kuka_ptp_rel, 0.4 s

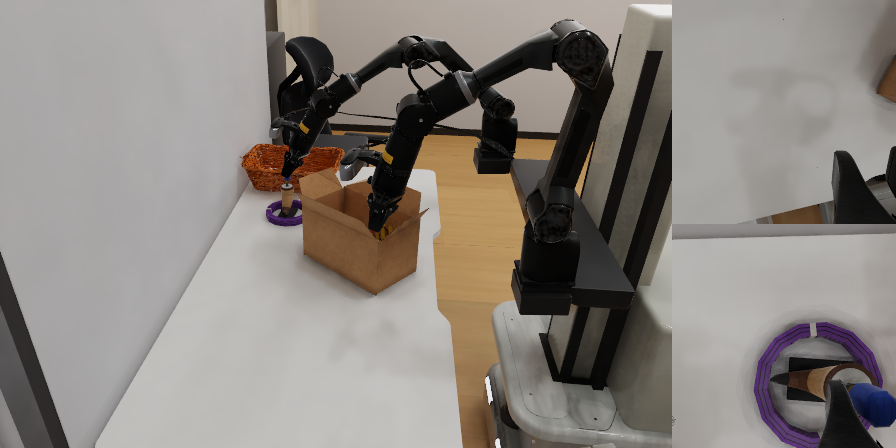R joints 14 139 -103 -14 30 23, 558 -199 137, 47 -1 -88, -2 -100 0, 36. L joints -1 82 -48 -5 42 12, 297 282 256, 25 -6 -97, -22 -98 0, 23. Camera 276 1183 758, 9 -87 -49, -99 -11 0

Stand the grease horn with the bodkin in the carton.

R: PTP_REL {A1 -0.04, A2 0.01, A3 -0.09, A4 0.02, A5 0.06, A6 -0.17}
R: GRIP(0.0)
L: GRIP(23.5)
